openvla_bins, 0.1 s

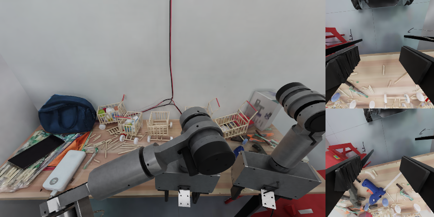R 248 253 404, -2 80 59, -97 -15 18, 72. L 53 259 418, -1 80 60, -100 -4 5, 72. Base. Camera 524, 1 -80 -60

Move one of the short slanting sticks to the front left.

128 128 128 128 128 128 255 128 128 128 128 128 128 255 132 129 128
